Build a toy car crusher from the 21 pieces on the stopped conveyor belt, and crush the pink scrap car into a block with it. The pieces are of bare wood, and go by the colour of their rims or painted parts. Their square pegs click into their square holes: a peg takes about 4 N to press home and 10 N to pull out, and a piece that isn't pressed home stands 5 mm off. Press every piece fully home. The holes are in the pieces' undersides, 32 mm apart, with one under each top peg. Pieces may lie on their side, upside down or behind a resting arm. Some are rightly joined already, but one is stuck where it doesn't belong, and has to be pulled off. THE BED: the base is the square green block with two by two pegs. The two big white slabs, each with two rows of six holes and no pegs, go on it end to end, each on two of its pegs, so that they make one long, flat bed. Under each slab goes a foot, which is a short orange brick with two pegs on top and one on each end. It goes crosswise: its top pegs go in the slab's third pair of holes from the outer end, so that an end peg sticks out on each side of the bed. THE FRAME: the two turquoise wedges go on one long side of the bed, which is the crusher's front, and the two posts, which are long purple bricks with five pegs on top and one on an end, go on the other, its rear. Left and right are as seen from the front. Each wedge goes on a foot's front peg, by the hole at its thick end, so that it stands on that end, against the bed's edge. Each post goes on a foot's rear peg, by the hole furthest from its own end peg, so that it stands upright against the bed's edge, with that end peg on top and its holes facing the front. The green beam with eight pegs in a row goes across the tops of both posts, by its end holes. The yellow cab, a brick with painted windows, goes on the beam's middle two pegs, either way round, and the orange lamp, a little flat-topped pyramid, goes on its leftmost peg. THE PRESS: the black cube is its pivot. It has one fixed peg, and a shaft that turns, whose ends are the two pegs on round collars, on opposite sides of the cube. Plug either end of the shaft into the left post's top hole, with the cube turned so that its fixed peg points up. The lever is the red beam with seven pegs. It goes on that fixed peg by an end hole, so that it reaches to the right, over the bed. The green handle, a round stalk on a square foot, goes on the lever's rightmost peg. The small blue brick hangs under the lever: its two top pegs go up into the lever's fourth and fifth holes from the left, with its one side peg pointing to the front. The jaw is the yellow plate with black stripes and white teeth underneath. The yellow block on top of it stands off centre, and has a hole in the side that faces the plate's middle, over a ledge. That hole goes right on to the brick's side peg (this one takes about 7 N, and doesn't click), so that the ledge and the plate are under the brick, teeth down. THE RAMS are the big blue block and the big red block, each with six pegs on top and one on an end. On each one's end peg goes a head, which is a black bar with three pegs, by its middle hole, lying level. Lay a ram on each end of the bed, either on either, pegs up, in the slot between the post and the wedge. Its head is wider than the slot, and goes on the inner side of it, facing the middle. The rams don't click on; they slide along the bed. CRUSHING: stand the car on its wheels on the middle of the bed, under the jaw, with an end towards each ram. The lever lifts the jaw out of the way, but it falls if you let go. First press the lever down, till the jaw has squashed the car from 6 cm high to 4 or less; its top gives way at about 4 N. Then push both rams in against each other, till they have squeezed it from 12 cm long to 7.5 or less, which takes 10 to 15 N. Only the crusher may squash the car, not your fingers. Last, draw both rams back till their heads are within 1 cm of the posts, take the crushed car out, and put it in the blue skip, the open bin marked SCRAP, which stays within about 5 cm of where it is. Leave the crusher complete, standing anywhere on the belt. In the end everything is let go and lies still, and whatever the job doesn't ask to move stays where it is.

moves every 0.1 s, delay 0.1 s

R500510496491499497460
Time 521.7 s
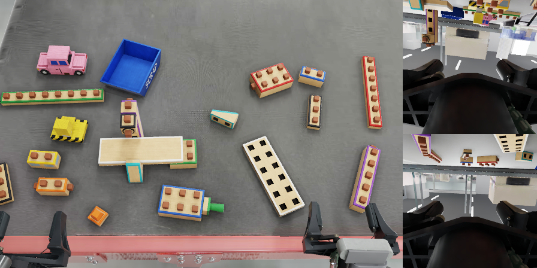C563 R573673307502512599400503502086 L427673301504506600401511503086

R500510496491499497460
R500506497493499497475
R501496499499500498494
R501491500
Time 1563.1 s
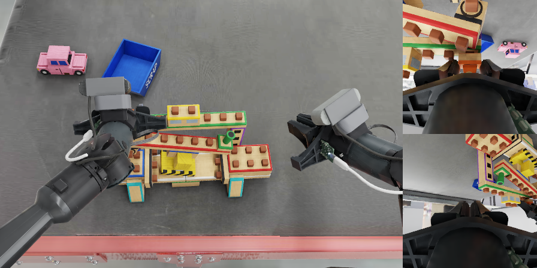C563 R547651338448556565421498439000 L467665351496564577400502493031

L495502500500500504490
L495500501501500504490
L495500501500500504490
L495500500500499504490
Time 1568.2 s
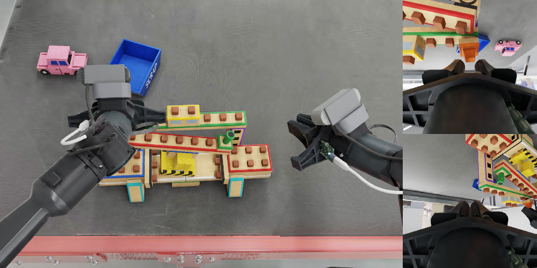C563 R547651338448556565421498439000 L466657348493570571400497493015

L498490500501501497486
L500488502503502496486
L499488502504502496490
L501488502504502495490
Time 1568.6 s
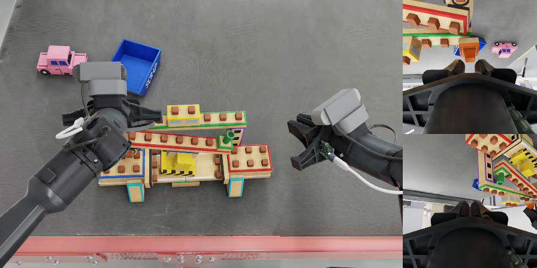C563 R547651338448556565421498439000 L464657347492572569400495493015

L504488502504502495490
L506488502504502495490
L508488501504503495490
L508488501504503495490
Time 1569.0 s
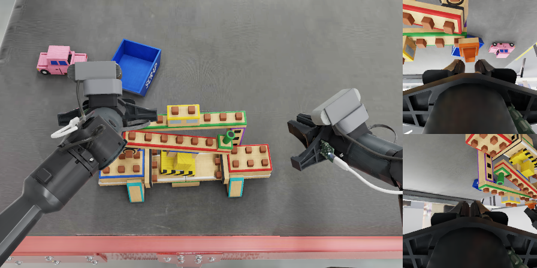C563 R547651338448556565421498439000 L462657347491572568400495492015

L508488502504503495490
L508488502504503495490
L508488502504503495490
L508488502504503495490
L508488502504502495490
L508488502504502495490
L508488501504502495490
L508488501504503495490
L507485501504502495490
L506483501503502496490
L509483502500503494490
L512482504498503492490
L512485505498503493490
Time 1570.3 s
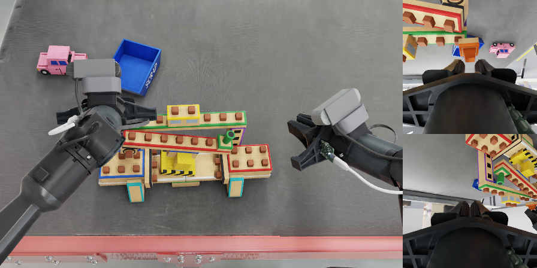C563 R547651338448556565421498439000 L462656347492574567400496492015

L514489506497503493490
L515490506496503492490
L514489505497503492490
L513489504498503492490
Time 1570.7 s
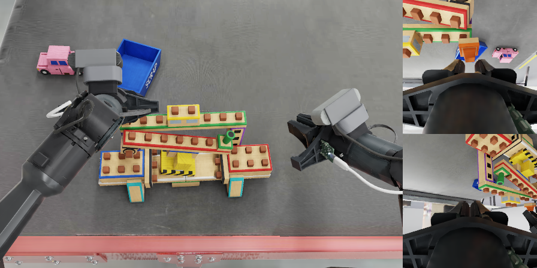C563 R547651338448556565421498439000 L464655348495579561400499493015

L513488504499503492490
L512488504501503493490
L510488504503502494490
L510488503504502494490
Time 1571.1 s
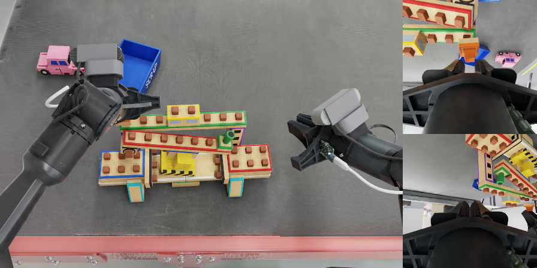C563 R547651338448556565421498439000 L465656349498582557400501494015

L509487503504502494490
L509487503504502494490
L509487503504502494490
L510487503504501494490
L510487503504501494490
L508489503504501495490
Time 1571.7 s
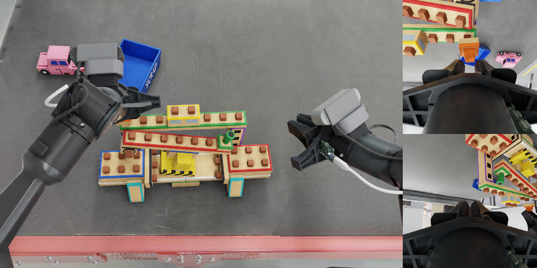C563 R547651338448556565421498439000 L466655349499582557400502495015

L508490503503502496490
L508491503503502496490
L508491502503501496490
L507492502503501496490
